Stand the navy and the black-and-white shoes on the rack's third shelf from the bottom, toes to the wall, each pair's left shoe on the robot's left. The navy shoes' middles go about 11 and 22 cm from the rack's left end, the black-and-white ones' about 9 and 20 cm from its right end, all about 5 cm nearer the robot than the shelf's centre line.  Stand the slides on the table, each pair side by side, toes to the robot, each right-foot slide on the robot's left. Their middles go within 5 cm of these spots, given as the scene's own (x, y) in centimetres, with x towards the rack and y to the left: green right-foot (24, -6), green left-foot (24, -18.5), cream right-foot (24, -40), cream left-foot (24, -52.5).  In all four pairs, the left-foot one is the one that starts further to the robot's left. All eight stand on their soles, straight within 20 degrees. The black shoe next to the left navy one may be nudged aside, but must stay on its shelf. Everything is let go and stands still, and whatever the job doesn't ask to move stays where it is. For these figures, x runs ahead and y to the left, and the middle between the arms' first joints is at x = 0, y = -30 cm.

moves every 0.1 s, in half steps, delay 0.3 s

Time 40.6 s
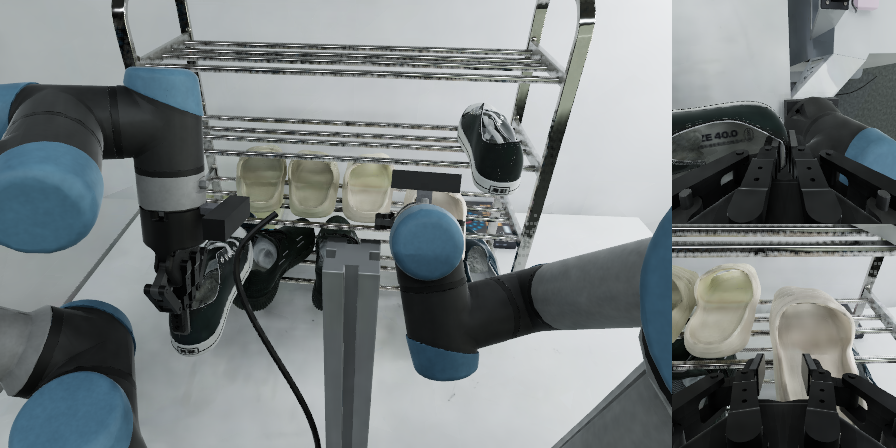C535 R534609410512552584599499486034 L449612352495597475489474404006

R503498526482486500500
R501500524482488502500
R503500526480486500500
R503498524482488502500
R503498524482486500500
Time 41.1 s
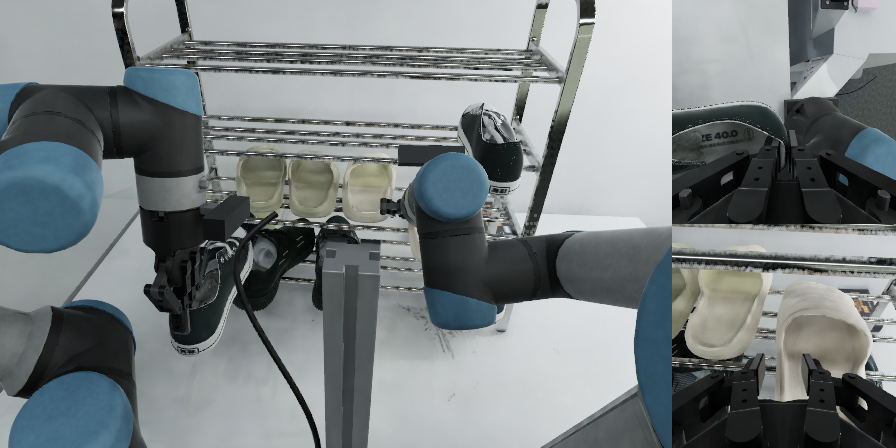C535 R534609415504564577600498497034 L449612352495597475489474404006

R501498524480486502500
R503498526482486500500
R500506520490494501500
R500516516
R500520516
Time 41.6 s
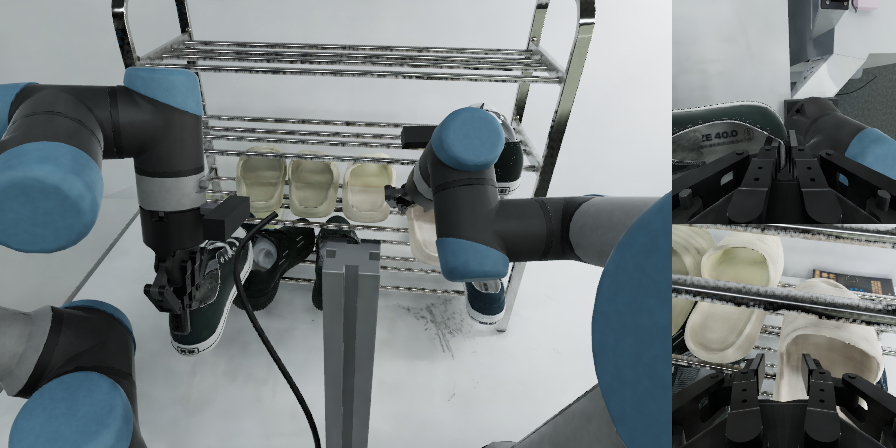C535 R535609421495575566600500508034 L449612352495597475489474404006

R499514510
R499512508
R499512508
R499514508
R499510508
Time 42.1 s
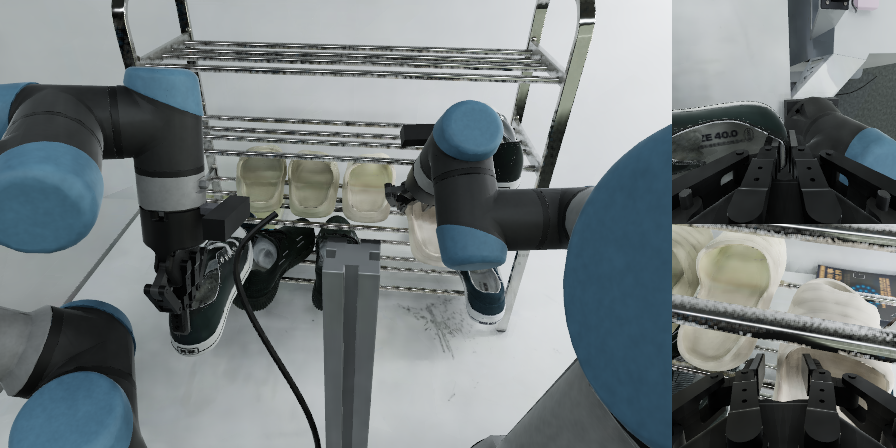C535 R535611424495576565600500509034 L449612352495597475489474404006

R498508504500500500466
R498506502500500500466
R500504500500500500467
R500504500500500500482
R500504500500500500491
